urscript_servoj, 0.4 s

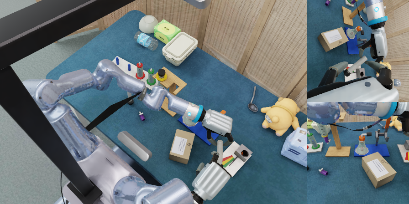R joints -17 -95 3 -110 -116 91 -30, 256 -221 254, 65 45 -61, 73 -16 67, 45, tips 3 67 132, 5 133 140, -7 87 84, -25 86 81, -44 91 80. L joints -74 -113 -47 -56 -42 -11 139, 372 -212 162, -29 -43 -85, 50 -83 25, 21, tips -1 72 135, 1 117 143, 11 83 87, 29 84 82, 48 90 80. Camera -112 -302 1196, 38 34 -86, 67 -74 0
servoj([-0.3002, -1.6497, 0.0516, -1.9252, -2.0330, 1.5902, -0.5314]) # right
rq_move(139) # right
set_thumb([0.003, 0.067, 0.132]) # right
set_index([0.005, 0.133, 0.140]) # right
set_middle([-0.007, 0.087, 0.084]) # right
set_ring([-0.025, 0.086, 0.081]) # right
set_little([-0.044, 0.091, 0.080]) # right
servoj([-1.2998, -1.9786, -0.8152, -0.9804, -0.7294, -0.1997, 2.4283]) # left
rq_move(201) # left
set_thumb([-0.001, 0.072, 0.135]) # left
set_index([0.001, 0.117, 0.143]) # left
set_middle([0.011, 0.083, 0.087]) # left
set_ring([0.029, 0.084, 0.082]) # left
set_little([0.048, 0.090, 0.080]) # left

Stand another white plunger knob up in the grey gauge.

rq_move(120) # right
servoj([-1.1549, -1.9726, -0.8188, -1.0353, -0.8102, -0.2803, 2.3096]) # left
rq_move(255) # left
